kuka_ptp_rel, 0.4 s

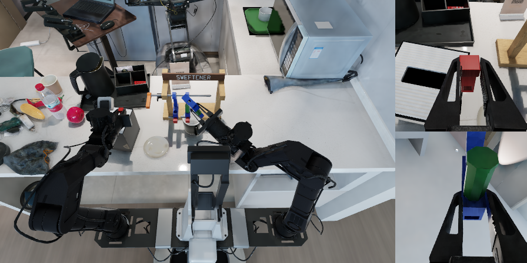R joints 52 104 -45 -73 -7 152, 302 26 324, 68 69 22, -58 70 -41, 21. L joints -7 76 -37 -21 5 -5, 351 306 245, 93 -1 -36, 1 -100 6, 18. Camera -172 32 904, 55 -2 -84, -1 -100 1

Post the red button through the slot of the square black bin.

R: PTP_REL {A1 1.42, A2 0.38, A3 -2.63, A4 -0.57, A5 -4.87, A6 -0.14}
R: GRIP(0.0)
L: PTP_REL {A1 4.93, A2 3.20, A3 -0.28, A4 -3.70, A5 0.22, A6 -8.09}
L: GRIP(11.1)
